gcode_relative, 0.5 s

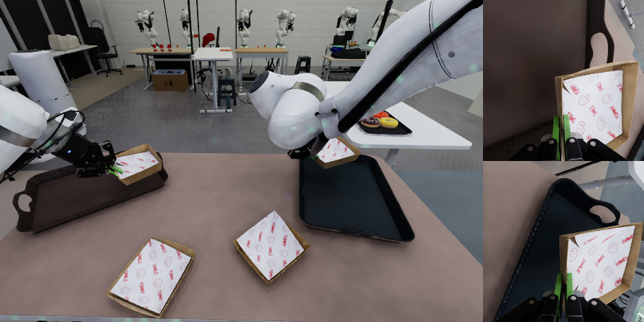R 630 -276 92, 20 -61 -77, 24 -73 64, 8. L 545 357 88, 34 -45 -83, 50 -66 56, 7. Camera 12 -30 493, 82 0 -57, 0 -100 0

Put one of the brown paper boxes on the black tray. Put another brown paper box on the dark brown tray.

T1 G91 G1 X11.0 Y-23.6 Z0.1 A-0.1 B-0.2 C-13.2 S7.8
T2 G91 G1 X25.6 Y30.5 Z-3.5 A0.0 B0.0 C0.0 S6.9
